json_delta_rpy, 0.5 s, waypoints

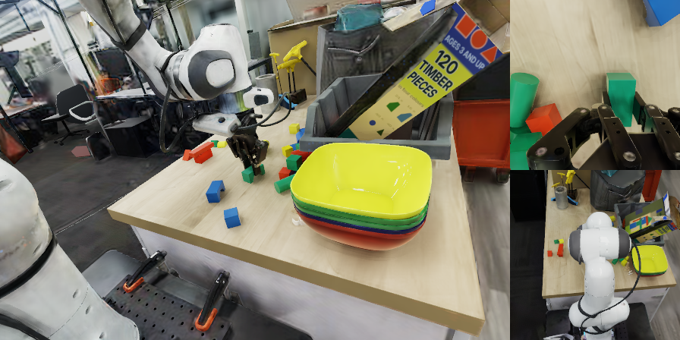R 480 -60 27, 1 0 -100, 28 96 0, 29. Camera -24 -416 356, 72 50 -48, 47 -86 -19

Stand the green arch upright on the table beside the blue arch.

{"arm": {"position": {"x": 0.2, "y": 2.1, "z": 56.1}, "rotation": {"roll": 0.2, "pitch": 0.3, "yaw": 0.6}, "grip": 0.00}}
